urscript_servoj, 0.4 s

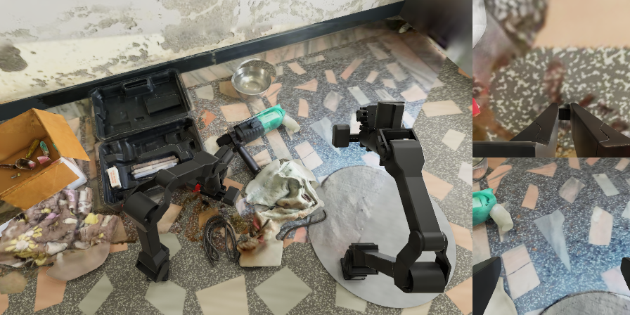R joints 0 69 73 -45 1 -1, 348 -312 285, 75 -2 -66, 0 -100 3, 86. L joints -34 105 63 -50 0 -9, 253 140 12, -2 1 -100, -41 -91 0, 7. Camera -153 37 965, 52 2 -86, 0 -100 -2
servoj([-0.0010, 1.2124, 1.2824, -0.7903, 0.0162, -0.0200]) # right
rq_move(0) # right
servoj([-0.5892, 1.8288, 1.1077, -0.8702, 0.0033, -0.1622]) # left
rq_move(235) # left

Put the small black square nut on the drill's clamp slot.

servoj([-0.5869, 1.8048, 1.1709, -0.9561, 0.0049, -0.1602]) # left
rq_move(255) # left
